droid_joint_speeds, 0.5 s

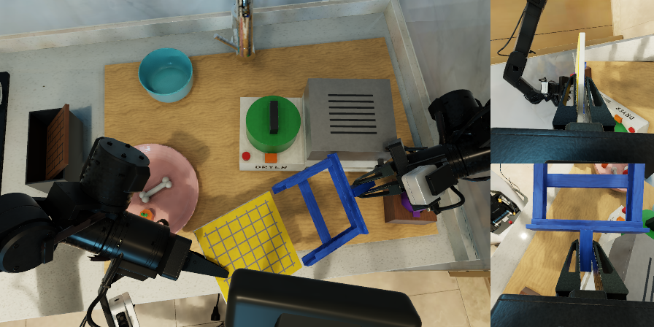R joints 11 122 -119 76 54 -129, 369 -130 137, -29 81 -52, 80 50 33, 14. L joints -35 78 -54 19 -45 152, 211 80 225, -18 -88 -44, 12 42 -90, 7. Camera 208 44 702, 30 4 -95, 13 -99 0

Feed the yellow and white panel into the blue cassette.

[0.00, 0.00, 0.00, 0.00, 0.00, 0.00, 1.00, 0.01, 0.08, -0.01, -0.06, -0.01, 0.01, 0.98]
